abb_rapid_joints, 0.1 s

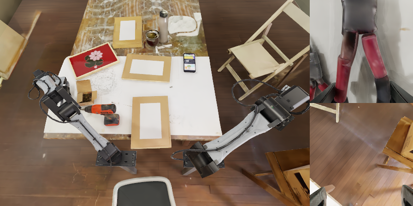R joints -58 61 80 -70 0 -10, 135 -446 304, 33 -54 -78, -76 -64 11, 78. L joints 47 139 118 -57 6 39, 369 594 28, 21 7 -97, 12 -99 -5, 54. Camera -148 2 933, 46 3 -89, 2 -100 -2
T_ROB_R: MoveAbsJ [-58.1,60.6,79.9,-70.2,-0.1,-10.3], vmax, fine, tool0;
T_ROB_R: g_MoveTo 78.3;
T_ROB_L: MoveAbsJ [46.8,139.2,118.0,-57.4,6.0,39.4], vmax, fine, tool0;
T_ROB_L: g_MoveTo 53.9;

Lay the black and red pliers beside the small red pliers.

T_ROB_R: g_MoveTo 78.6;
T_ROB_L: MoveAbsJ [47.1,139.5,115.8,-56.1,9.5,40.1], vmax, fine, tool0;
T_ROB_L: g_MoveTo 13.0;
